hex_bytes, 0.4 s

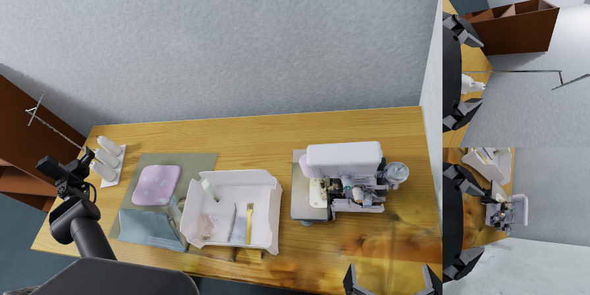R 51 645 143, 11 25 96, 99 -1 -11, 107. L -835 627 590, -39 9 92, 92 2 39, 107. Camera 823, -32 76 56, 92 39 0

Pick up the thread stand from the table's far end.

80080080080080080000080D7E38138448167E7000
